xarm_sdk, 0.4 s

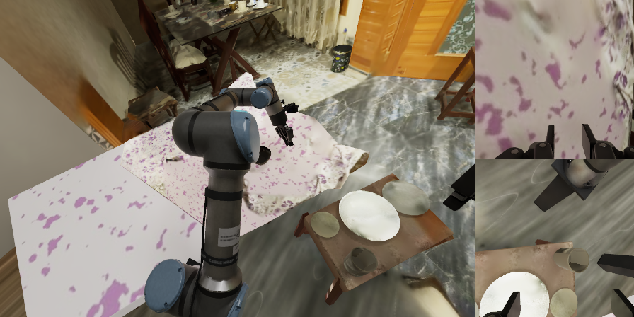R 384 -262 352, -37 16 -91, -61 70 37, 87. L 714 174 75, -28 -45 -85, -55 -65 52, 30. Camera 70 2 785, 51 41 -75, 41 -89 -20
right.set_servo_cartesian([383.7, -262.2, 351.7, 157.7, -9.1, -135.0])
right.set_gripper_position(845)
left.set_servo_cartesian([714.3, 174.5, 74.5, 148.5, -3.7, -38.0])
left.set_gripper_position(291)

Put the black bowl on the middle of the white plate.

right.set_servo_cartesian([383.5, -262.1, 351.5, 157.7, -9.2, -135.0])
right.set_gripper_position(850)
left.set_servo_cartesian([672.4, 348.6, 89.9, 154.7, 0.0, -42.0])
left.set_gripper_position(292)
